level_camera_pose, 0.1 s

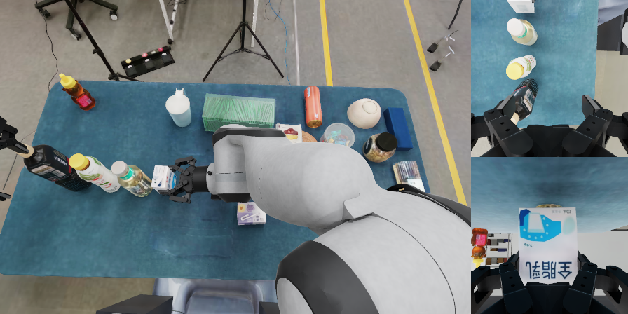R -203 741 220, -94 34 6, -7 0 -100, 59. L -425 474 155, 0 100 -1, -7 -1 -100, 85. Camera 839, 1 93 37, 100 -1 0
R449685305406534506493500400059 L394619289500600499493499400085

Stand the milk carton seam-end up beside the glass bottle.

R449687305406534506493500400019
